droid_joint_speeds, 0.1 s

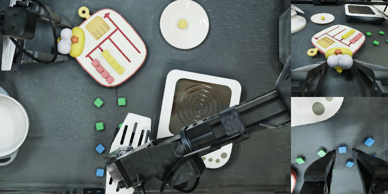R joints 27 30 -2 0 61 -135, -217 -51 19, 0 0 -100, -96 28 0, 27. L joints 5 19 58 16 -50 -7, -10 59 18, -14 -87 -47, -99 14 5, 53. Camera -114 -1 884, 0 -11 -99, 0 -99 11

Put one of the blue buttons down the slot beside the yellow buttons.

[0.01, -0.02, 0.04, 0.00, -0.01, -0.05, 1.00, 0.00, 0.00, 0.00, 0.00, 0.00, 0.00, 0.77]
